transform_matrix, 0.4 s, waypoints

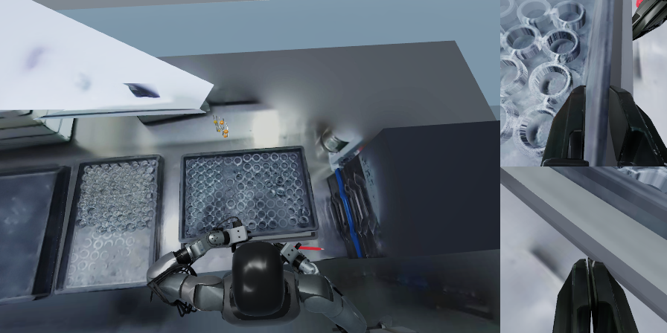R 139 -84 18, 60 64 -48, 73 -69 -1, 0. L 174 23 63, 11 -80 -59, -99 -13 0, 15. Camera 73 33 1053, 37 -2 -93, -5 -100 1
right matrix: 0.335 0.726 0.601 0.139 0.344 -0.688 0.639 -0.084 0.877 -0.007 -0.480 0.018; gripper: 0.000
left matrix: 0.079 -0.991 0.105 0.174 -0.587 -0.131 -0.799 0.023 0.805 0.001 -0.593 0.063; gripper: 0.015

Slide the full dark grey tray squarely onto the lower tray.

right matrix: 0.306 0.719 0.624 0.146 0.343 -0.695 0.632 -0.085 0.888 0.020 -0.459 0.023
left matrix: 0.108 -0.994 -0.021 0.117 -0.566 -0.044 -0.823 0.014 0.817 0.100 -0.567 0.066; gripper: 0.000
